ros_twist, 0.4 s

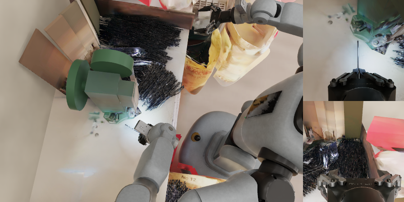R 431 -349 217, 80 21 -56, 27 -96 1, 102. L 408 204 69, 35 0 -94, -1 -100 -1, 3. Camera 287 314 1270, 12 -22 -97, -87 -49 0

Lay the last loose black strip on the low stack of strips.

right_twist: {linear: {x: 0.000, y: 0.000, z: 0.000}, angular: {x: 0.00, y: 0.00, z: 0.00}}
right_gripper: {position: 0.102}
left_twist: {linear: {x: -0.073, y: -0.126, z: 0.018}, angular: {x: 0.00, y: 0.01, z: -0.35}}
left_gripper: {position: 0.000}
